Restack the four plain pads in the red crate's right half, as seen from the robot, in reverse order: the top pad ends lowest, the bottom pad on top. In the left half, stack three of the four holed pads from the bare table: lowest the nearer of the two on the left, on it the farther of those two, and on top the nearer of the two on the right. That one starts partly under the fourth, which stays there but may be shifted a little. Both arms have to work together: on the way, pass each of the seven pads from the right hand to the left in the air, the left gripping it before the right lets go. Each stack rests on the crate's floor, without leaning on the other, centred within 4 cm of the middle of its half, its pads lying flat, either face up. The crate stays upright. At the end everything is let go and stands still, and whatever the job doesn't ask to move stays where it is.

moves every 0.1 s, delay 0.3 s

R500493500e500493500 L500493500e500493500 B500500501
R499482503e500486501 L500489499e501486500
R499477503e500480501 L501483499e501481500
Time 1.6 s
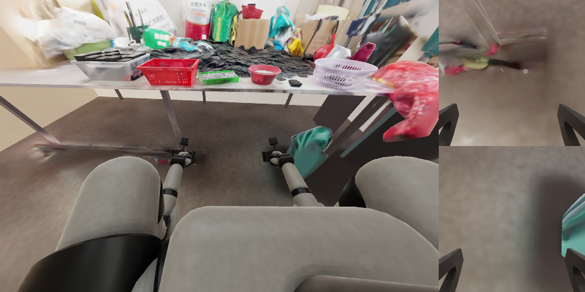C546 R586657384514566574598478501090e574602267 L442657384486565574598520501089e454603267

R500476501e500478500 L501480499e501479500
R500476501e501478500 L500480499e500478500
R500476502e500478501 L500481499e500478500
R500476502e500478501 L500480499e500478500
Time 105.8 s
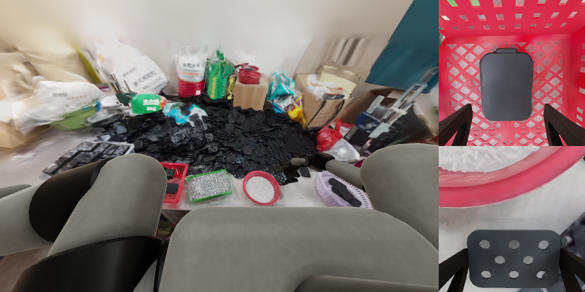C546 R586652340467594491478502597078e615563267 L430648330530595498491500400064e409546259

R464465507485514523490 L545459514508504478500
R460471509486514524490 L560476519511506476500
R457474509486513525490 L564487522512506476500
R457477510485513524490 L568489525514507475505
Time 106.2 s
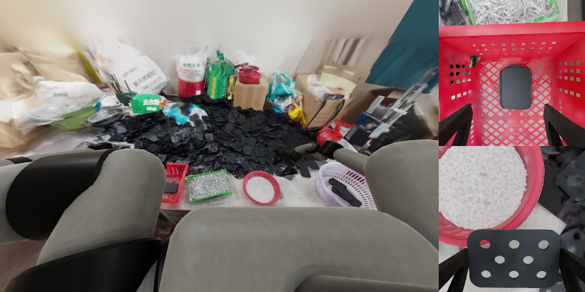C545 R575637342440578483494517598078e616561268 L439628332550587502490508401064e408536258

R456478510486513525490 L567490525514507475506
R455478510486513525490 L567489525514507475506
R457479512486514525490 L567490524513508475500
R457482510485514525490 L567489523513508476500
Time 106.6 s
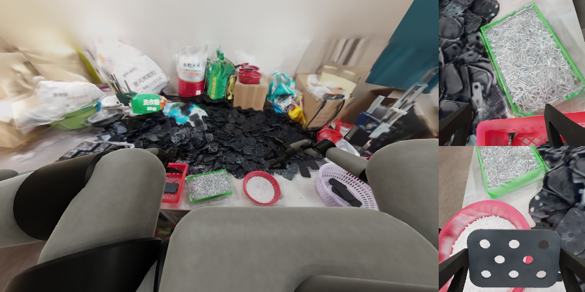C545 R558629347415550485505536593078e612567270 L465623340576565508485529406068e411551260

R457482510486514525490 L568487524513508476500
R458480511486514524490 L568485525514508475505
R458480511486514524490 L566483527514507476505
R463482509489512521490 L557483523512506480500
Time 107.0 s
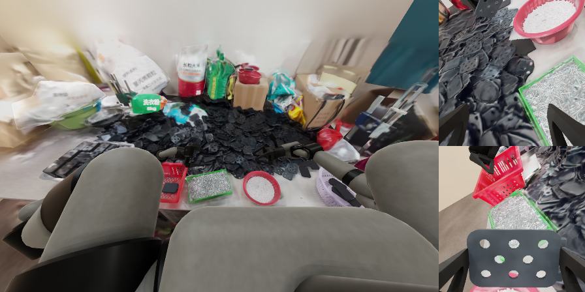C545 R541621351402517497507556582078e607575271 L490620348593535507488550414070e424575267

R469484507491510518490 L548484519510505483500
R480488506494506513490 L532487515507504488500
R487490504496504509490 L521489511504502492500
R494492502498502505490 L510490507503501496500
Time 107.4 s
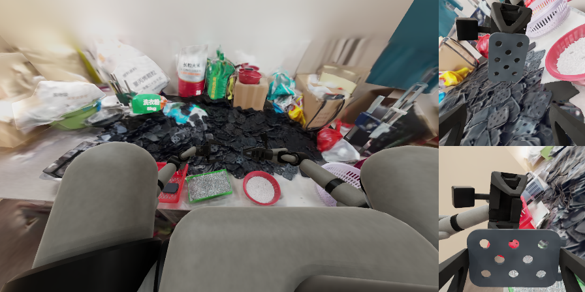C545 R527616355402491515504571570078e601584269 L512617356600507501496565424074e445589279

R499495501 L503493505
R500495501 L500495503
R500495501 L499495503
R500495501 L500495502
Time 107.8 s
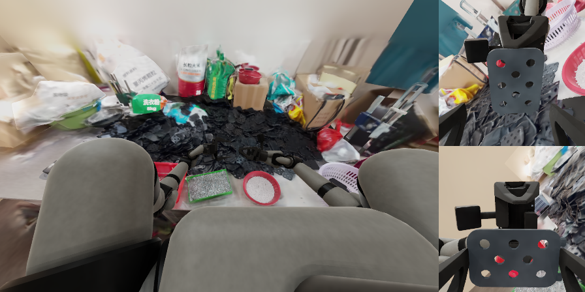C545 R524615356403485519502574568078e598587268 L517616358600501499498568427074e455590285

R500495501 L499495502
R500496501 L499497501
R500497500 L500498501
R500498500
hold
